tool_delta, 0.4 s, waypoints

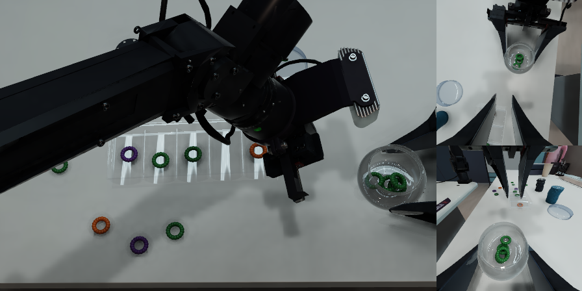R 159 660 286, -94 35 1, 1 0 100, 74. L 59 606 305, 50 86 8, 15 0 -99, 27. Camera 685, -6 89 45, 100 7 0

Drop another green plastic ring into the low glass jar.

R500500500500500500459 L375452463495439513503
